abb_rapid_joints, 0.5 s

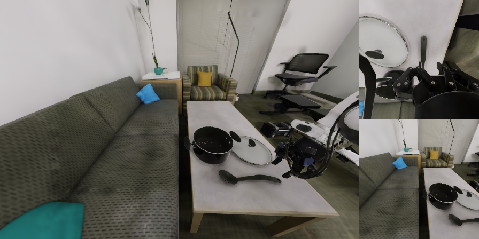R joints -31 68 19 -124 -9 186 -90, 440 16 116, 4 30 -95, -97 25 4, 56. Camera 273 466 526, 83 -13 -54, -17 -99 -1
MoveAbsJ [-30.9,67.7,18.5,-123.6,-9.1,185.9,-90.5], vmax, fine, tool0;
g_MoveTo 56.1;

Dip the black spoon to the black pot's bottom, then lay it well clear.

MoveAbsJ [-33.5,72.1,20.0,-119.7,-12.0,185.9,-94.2], vmax, fine, tool0;
g_MoveTo 56.3;
